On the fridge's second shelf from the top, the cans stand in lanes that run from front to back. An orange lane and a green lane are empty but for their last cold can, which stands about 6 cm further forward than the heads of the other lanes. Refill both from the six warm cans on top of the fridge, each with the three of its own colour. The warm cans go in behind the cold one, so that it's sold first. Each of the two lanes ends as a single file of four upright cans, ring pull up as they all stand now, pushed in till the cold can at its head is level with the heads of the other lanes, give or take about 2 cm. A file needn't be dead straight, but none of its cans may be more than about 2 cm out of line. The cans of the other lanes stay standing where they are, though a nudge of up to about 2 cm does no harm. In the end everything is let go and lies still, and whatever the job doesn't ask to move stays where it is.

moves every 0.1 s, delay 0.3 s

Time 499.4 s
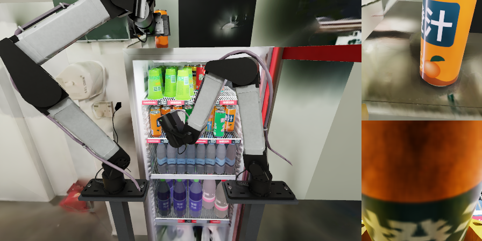C522 R497584428504524597600500496055 L473481424501515599600494500080

R496495507503501501490 L519519520492505508500
R496495507503502501490 L519521522492505508500
R495497508502502501490 L516519522493505507500
R495496508503502501490 L516520522493505507500
R495494508503502502490 L518520522493505506500
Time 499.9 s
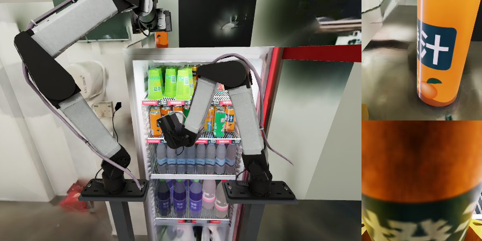C522 R494587431502523597600500498055 L475479429500516599600496501080

R495495508503502502490 L518519523493505506500
R497495507503502502490 L518519521494505506500
R499493505503502502490 L517519518494505505500
R500492504502502502490 L516520516493505506500
R500491503502503502490 L516521515493505506500
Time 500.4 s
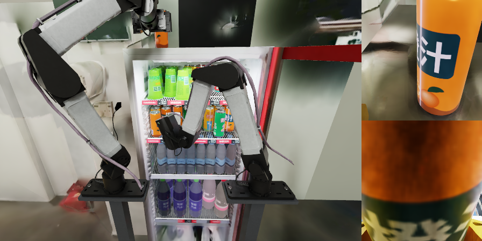C522 R492589433501523597600499499055 L475478432500517599600497501080

R501491503503503502490 L516521515493504506500
R501490503503503502490 L516522515493504506500
R502492502502503502490 L513520512494504505500
R502493502502503501490 L508514507496503504500
R502494501502503501490 L503508502498501502500
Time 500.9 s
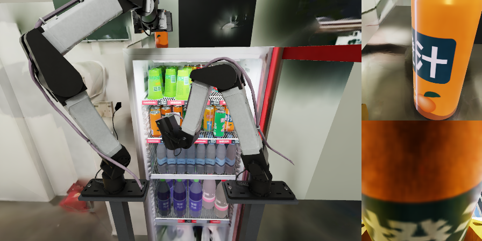C522 R491589433500523597600499500055 L476479434501518598600498499080

R502496501 L502507502
R502497500 L501507502
L501506501
L500504501
hold
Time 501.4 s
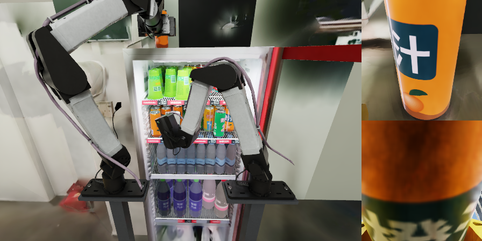C522 R491587434503521598600500497055 L479482436503521598600501496080

hold
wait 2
R500501513 L500500512
R499502527 L500500525
R499506538 L501499534
R497514539497496497490 L504497536
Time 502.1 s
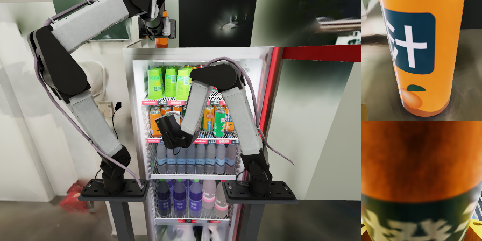C522 R492587434503520598600500497055 L479484437503522597600502497080

R495520536496494495490 L504489522502504499500
R492520536497494496490 L503483508503504498500
R490521536497494497490 L502482499504503497500
R491524535497494497490 L500484498504502498500
R491524528497494497490 L499488499503501498460
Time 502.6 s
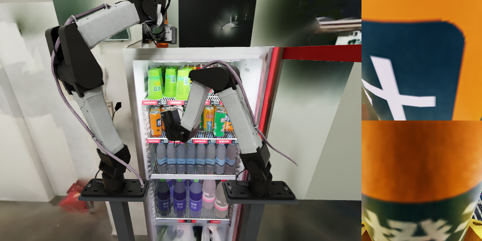C522 R494586449507519598600503492055 L479488449501526597600503499080

R492523521498494497490 L499488500503501498460
R491520512498494498490 L499488500503500498460
R491517507498494498490 L499488499503500498460
R492515503498495498490 L498483497503500499460
R492514501498495498490 L497477496503499499460
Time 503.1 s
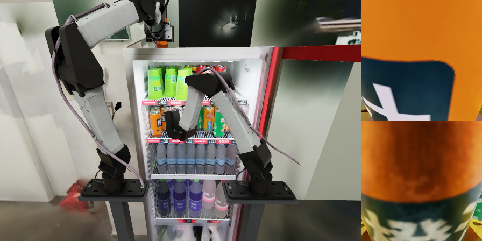C522 R494591462507519598600502493055 L479487450503525597600502496055

R493513500498496499518 L496472489503499498490
R493512499498496499518 L496471483503499498490
R493511486498496499515 L496475476503499498490
R495517469496496497500 L497479473503498498490
R498520460495497496500 L497486470503498498490
